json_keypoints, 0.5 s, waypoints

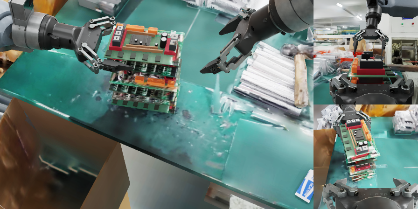R 631 -121 169, 0 58 -82, 100 -1 0, 103. L 593 19 149, 23 -97 -8, -97 -23 0, 89. Camera 165 -216 710, 49 22 -84, 41 -91 0
{"right": {"points": [630.2, -190.8, 266.9, 569.1, -120.8, 169.2, 692.3, -121.9, 169.0]}, "left": {"points": [565.6, 135.8, 158.8, 540.1, 6.8, 149.0, 646.3, 31.9, 149.2]}}

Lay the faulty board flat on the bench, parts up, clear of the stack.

{"right": {"points": [626.8, -110.1, 252.8, 551.8, -56.2, 154.5, 672.0, -29.2, 154.8]}, "left": {"points": [544.4, 236.0, 171.4, 527.5, 109.9, 163.4, 611.7, 128.2, 161.3]}}
